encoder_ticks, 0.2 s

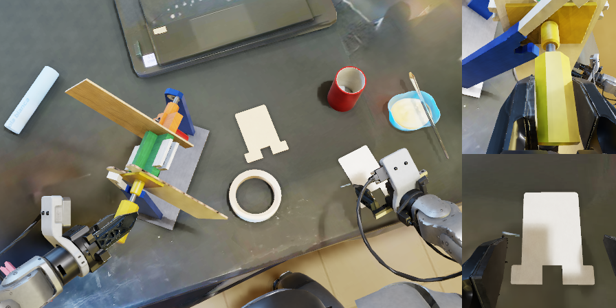R joints 38 -59 -13 -20 63 20 -1, 181 -320 46, 68 -1 -73, -2 -100 0, 78. L joints -53 66 -15 14 -101 78 -22, 299 99 205, 24 -89 -38, -43 -45 78, 26. Camera 96 35 979, 26 -15 -95, -49 -87 0
2480,1375,1900,1818,2765,2281,2041,78,1450,2796,1875,2203,901,2941,1801,26

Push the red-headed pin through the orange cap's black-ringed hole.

2480,1375,1900,1818,2765,2281,2041,79,1429,2795,1858,2228,902,2956,1824,0
